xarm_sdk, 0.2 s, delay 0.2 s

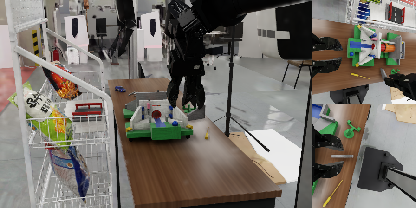R 293 -101 72, -18 -4 -98, -21 98 0, 33. L 438 151 162, -1 -42 -91, -100 2 0, 19. Camera 698 1046 438, -20 -94 -29, -98 21 0
right.set_servo_cartesian([293.4, -100.5, 72.3, 179.8, -10.5, -167.7])
right.set_gripper_position(302)
left.set_servo_cartesian([438.0, 151.0, 161.7, -179.8, -25.0, -91.2])
left.set_gripper_position(178)

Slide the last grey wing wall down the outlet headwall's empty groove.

right.set_servo_cartesian([292.5, -100.7, 59.9, 179.9, -10.5, -167.8])
right.set_gripper_position(307)
left.set_servo_cartesian([438.2, 151.1, 161.7, -179.8, -25.0, -91.3])
